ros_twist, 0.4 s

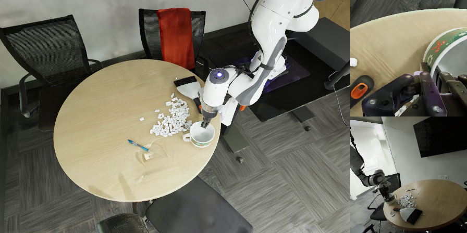R 509 203 71, -1 0 -100, 77 63 -1, 10. Camera 864 583 897, -24 -50 -83, -90 43 0

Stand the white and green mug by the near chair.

twist: {linear: {x: 0.034, y: -0.029, z: 0.117}, angular: {x: 0.00, y: -0.01, z: 0.30}}
gripper: {position: 0.031}
